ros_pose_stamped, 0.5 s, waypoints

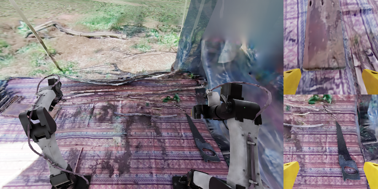R 274 -376 308, 49 1 -87, 0 -100 0, 94. L 461 606 118, 10 67 -74, 99 -12 3, 85. Camera -50 -60 838, 64 1 -77, 1 -100 0
right_pose: {position: {x: 0.2744, y: -0.3756, z: 0.3079}, orientation: {x: -0.967, y: -0.002, z: -0.253, w: 0.002}}
right_gripper: {position: 0.0939}
left_pose: {position: {x: 0.4612, y: 0.6061, z: 0.1184}, orientation: {x: -0.693, y: -0.622, z: -0.281, w: 0.231}}
left_gripper: {position: 0.0850}

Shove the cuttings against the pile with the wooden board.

right_pose: {position: {x: 0.2745, y: -0.3756, z: 0.3082}, orientation: {x: -0.967, y: -0.002, z: -0.253, w: 0.002}}
right_gripper: {position: 0.0940}
left_pose: {position: {x: 0.4548, y: 0.5950, z: 0.1840}, orientation: {x: -0.670, y: -0.551, z: -0.376, w: 0.325}}
left_gripper: {position: 0.0940}
